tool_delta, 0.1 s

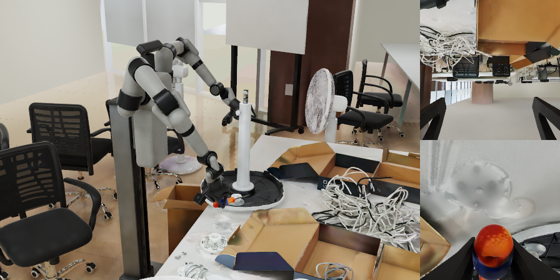R 44 872 1600, 23 96 17, -63 1 78, 33. L 216 656 2127, 75 57 -33, 41 0 91, 89. Camera 965, 0 34 94, 100 0 0

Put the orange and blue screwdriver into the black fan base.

R464506505501497501467 L500500500500500500501
